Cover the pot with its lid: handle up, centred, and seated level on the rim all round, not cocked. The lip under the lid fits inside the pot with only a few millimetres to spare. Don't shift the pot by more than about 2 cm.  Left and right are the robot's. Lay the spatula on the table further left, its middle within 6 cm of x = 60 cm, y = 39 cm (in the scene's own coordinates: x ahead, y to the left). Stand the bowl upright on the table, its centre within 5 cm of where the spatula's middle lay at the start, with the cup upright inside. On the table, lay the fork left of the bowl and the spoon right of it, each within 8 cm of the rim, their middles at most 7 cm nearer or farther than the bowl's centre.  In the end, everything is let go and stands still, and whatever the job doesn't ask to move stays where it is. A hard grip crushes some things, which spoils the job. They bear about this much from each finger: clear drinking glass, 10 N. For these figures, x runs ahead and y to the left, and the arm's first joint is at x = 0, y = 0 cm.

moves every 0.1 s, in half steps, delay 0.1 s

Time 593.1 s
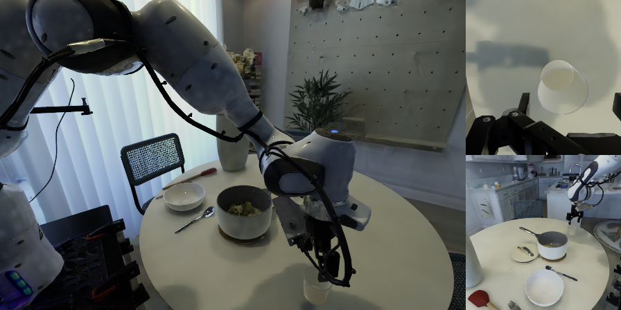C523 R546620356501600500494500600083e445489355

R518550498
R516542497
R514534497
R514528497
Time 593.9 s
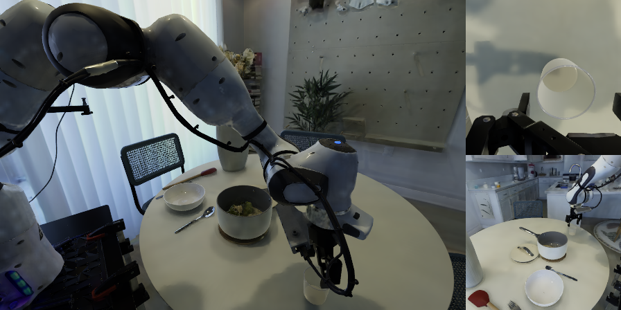C523 R547624356501600500495500600083e447494355

R508522497
R506516498
R504508501
R503500503
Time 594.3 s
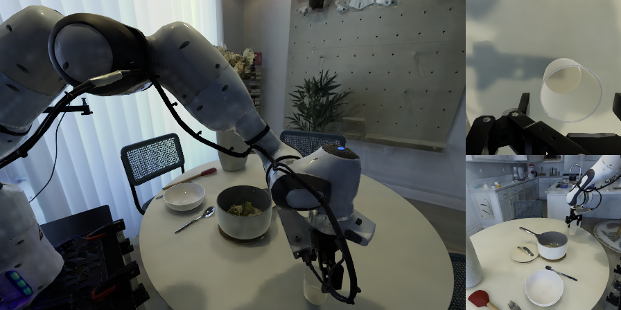C523 R548627355500600500496500600083e448496355

R499496504
R498494505
R496496501
R496498499
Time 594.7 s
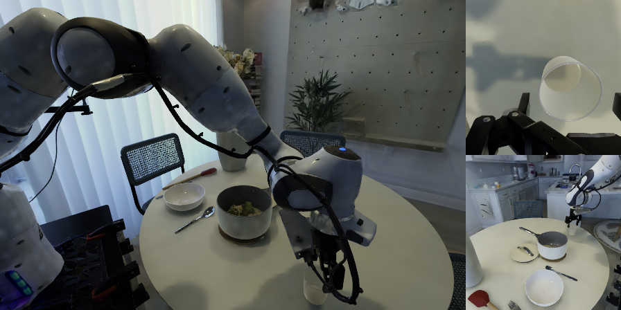C523 R549627356500600500495500600083e449497355

R496498499
R496498499
R496498499
R496496499
R496496499
R493502498
R489506500
R489514500
R491522499
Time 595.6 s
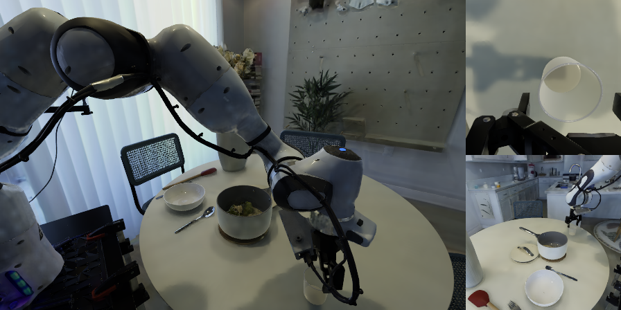C523 R548627356499600500495500600083e449497355

R496526499
R499526498
R502526499
R504524499
